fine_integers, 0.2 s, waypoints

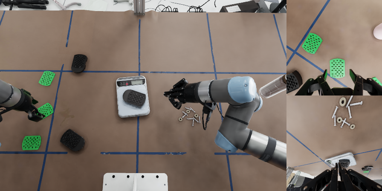R 439 -131 105, 23 61 -76, -94 35 0, 6. L 387 443 35, 0 0 -100, 83 56 0, 78. Camera 192 -21 786, 33 -1 -94, 0 -100 1
43922,-13124,10534,-14234,20659,5327,642,38734,44274,3505,14689,27736,-36,7764

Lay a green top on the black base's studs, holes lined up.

43903,-13122,10516,-14244,20673,5312,12,38732,44113,2761,14598,27782,-37,6667
